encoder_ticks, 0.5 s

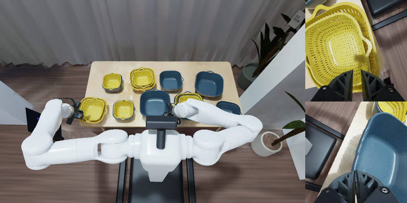R joints -37 -27 15 -137 0 38 51, 284 -50 130, 18 44 -88, 87 34 35, 1. L joints 54 20 -21 -98 6 -30 -35, 286 513 121, 28 -14 -95, -87 38 -31, 12. Camera -193 31 1240, 46 0 -89, 1 -100 0
1623,1744,2223,493,2047,2483,2632,1,2657,2271,1810,929,2114,1704,1647,12

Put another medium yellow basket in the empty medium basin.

1602,1734,2203,509,2026,2473,2609,0,2658,2294,1835,934,2156,1668,1696,11
